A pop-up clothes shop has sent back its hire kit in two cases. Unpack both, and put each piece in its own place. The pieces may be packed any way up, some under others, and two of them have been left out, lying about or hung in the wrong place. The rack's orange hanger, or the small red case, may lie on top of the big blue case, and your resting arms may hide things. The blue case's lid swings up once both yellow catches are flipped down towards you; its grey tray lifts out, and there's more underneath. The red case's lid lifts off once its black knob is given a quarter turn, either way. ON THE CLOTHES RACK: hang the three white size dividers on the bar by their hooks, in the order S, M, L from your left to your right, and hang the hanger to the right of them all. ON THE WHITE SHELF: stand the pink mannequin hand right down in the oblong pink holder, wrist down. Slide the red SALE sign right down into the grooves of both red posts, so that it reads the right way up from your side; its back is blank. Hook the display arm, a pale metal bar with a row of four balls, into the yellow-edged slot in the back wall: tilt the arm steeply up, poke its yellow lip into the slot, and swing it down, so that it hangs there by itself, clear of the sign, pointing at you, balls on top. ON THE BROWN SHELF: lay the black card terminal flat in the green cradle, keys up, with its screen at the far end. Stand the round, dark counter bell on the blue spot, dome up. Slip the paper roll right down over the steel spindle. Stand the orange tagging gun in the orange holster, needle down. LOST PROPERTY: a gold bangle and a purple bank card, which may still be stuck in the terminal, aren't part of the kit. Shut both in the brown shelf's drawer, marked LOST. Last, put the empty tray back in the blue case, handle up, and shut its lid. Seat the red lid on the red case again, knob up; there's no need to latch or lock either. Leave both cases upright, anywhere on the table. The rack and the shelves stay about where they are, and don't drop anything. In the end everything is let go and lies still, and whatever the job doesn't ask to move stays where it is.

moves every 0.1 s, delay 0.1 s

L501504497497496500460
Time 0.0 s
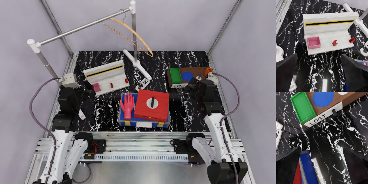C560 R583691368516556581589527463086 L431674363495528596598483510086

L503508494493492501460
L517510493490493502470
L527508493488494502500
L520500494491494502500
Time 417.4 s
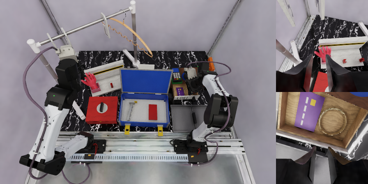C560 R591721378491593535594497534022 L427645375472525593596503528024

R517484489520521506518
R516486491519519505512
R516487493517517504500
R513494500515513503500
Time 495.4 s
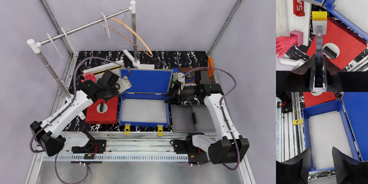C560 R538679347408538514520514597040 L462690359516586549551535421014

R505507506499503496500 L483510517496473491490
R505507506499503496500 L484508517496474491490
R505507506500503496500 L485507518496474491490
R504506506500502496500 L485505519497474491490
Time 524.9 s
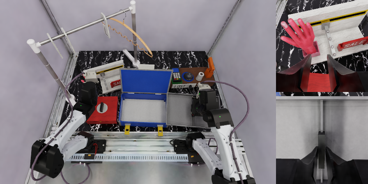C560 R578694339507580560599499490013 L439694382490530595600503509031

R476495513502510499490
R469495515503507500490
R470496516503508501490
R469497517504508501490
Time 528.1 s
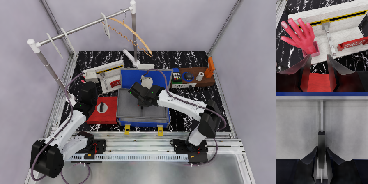C560 R508706355492585552600509500013 L439694382490530595600503509031

R513518502501503494490
R512515502502503494490
R511513503502503495490
R510511503502503495490
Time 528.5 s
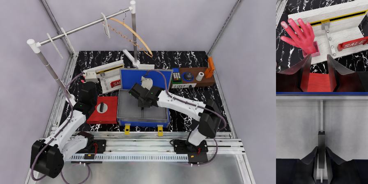C560 R509708354494586551600508500013 L439694382490530595600503509031

R509510504503503495490
R509509504503503496490
R509509504503503496490
R509508504502503496490
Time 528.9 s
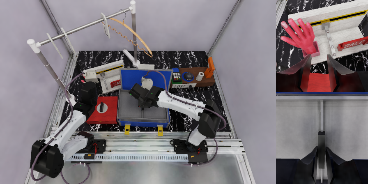C560 R510709354495586551600507499013 L439694382490530595600503509031

R507504504502502497490
R504501504502502498490
R503501502
R502501501
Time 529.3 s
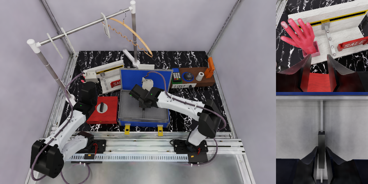C560 R511710355497585553600505497013 L439694382490530595600503509031

hold
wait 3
R499503500
R498505500500499501490
R498508500
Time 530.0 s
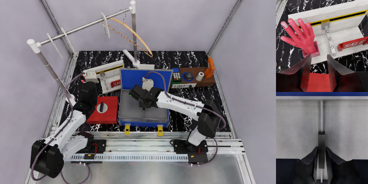C560 R511710355498584554600504497013 L439694382490530595600503509031

R498509500
R497507500
R497506500
R497503500500499501490
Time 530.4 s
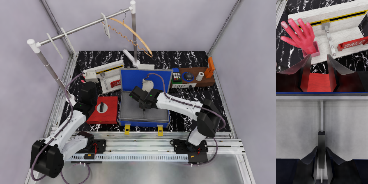C560 R512714355499585553600504497013 L439694382490530595600503509031

R498501500
R498499498
R500499497
R501499495
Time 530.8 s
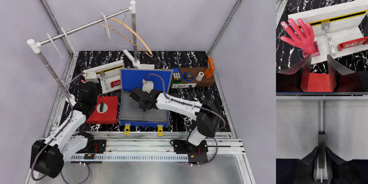C560 R512715355499585553600503497013 L439694382490530595600503509031

R502498494
R502496494
R502494494
R503493495
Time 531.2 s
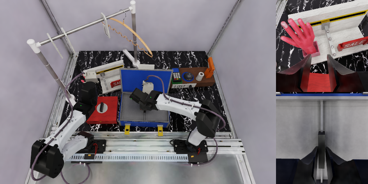C560 R513717354500585552600502497013 L439694382490530595600503509031

R503491495
R503493495498499500490
R503496495496499499490
R501499497495499498490
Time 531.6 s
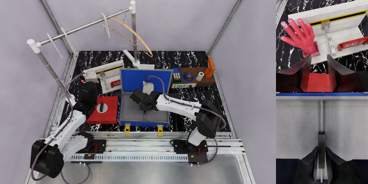C560 R513717353499585553600503497013 L439694382490530595600503509031

R500501498494499498490
R498503499495499498490
R497504499495499499490
R497503499496499501490
R496503500496499501490
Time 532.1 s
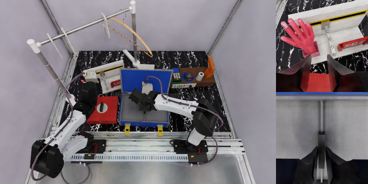C560 R513720354502586551600500497013 L439694382490530595600503509031

R496504500497499502490
R496506501497499502490
R497507500497499502490
R498508499496499501490
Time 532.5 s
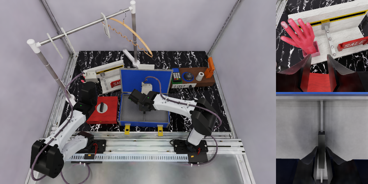C560 R512721354502586551600500497013 L439694382490530595600503509031

R499508498496499501490
R499505497496499501490
R499503497497499501490
R499502497497499501490
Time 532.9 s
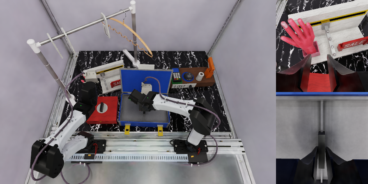C560 R512722354502586551600499497013 L439694382490530595600503509031

R499502497497499501490
R499502497497499501490
R500502497497499501490
R500502498
R500502499
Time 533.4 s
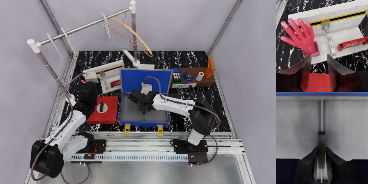C560 R512722354502587549600500497013 L439694382490530595600503509031

R500501499
hold
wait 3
R500501499499499500518 L507500499498503501500
R500501499499499500518 L515499498496507502500
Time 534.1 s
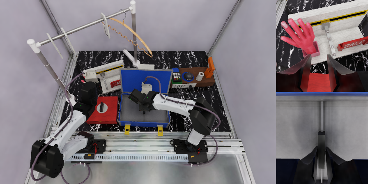C560 R512722354501587549600500497014 L439694382490530595600503509031

R501501498499500500517 L527492498494512503500
R504501497500500498500 L538484499494517503500
R505501498 L536484499495516503500
R507496496499500497500 L536485498495516504500
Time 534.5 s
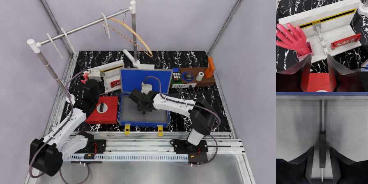C560 R512723354500588548600501497030 L448689383502532595600504497031

R508492495499500496500 L536488497494517504500
R509488493499500496500 L540485497494518504500
R507482494500500496500 L542481498495519504500
R504475495 L543480497496520504500
